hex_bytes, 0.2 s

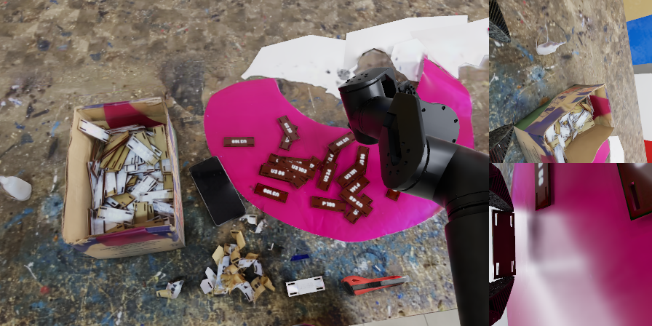R 462 741 341, 62 70 -36, 50 -1 86, 79. L -477 516 46, 18 59 79, 98 -2 -22, 95. Camera 757, 0 90 44, 100 0 0

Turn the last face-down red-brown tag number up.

81C80282380B802803414800800800800800800000
